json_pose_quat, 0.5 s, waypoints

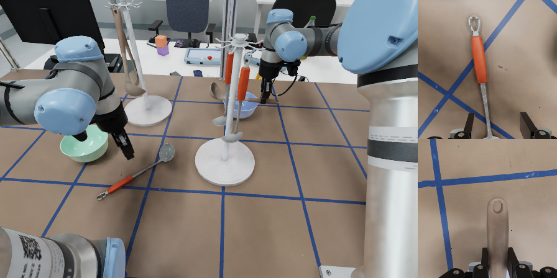R 711 -153 89, 0 -3 -100, -100 8 0, 21. L 370 297 117, 6 -1 -100, 78 63 4, 50. Camera -35 30 598, 70 4 -71, 7 -100 2
{"right": {"position": [0.711, -0.153, 0.089], "rotation": [0.011, 0.679, -0.734, 0.010], "gripper": 0.021}, "left": {"position": [0.370, 0.297, 0.117], "rotation": [0.029, 0.431, 0.902, 0.006], "gripper": 0.050}}

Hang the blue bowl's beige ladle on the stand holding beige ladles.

{"right": {"position": [0.715, -0.132, 0.173], "rotation": [-0.020, 0.735, -0.678, -0.006], "gripper": 0.000}, "left": {"position": [0.359, 0.294, 0.105], "rotation": [0.000, 0.375, 0.927, -0.002]}}
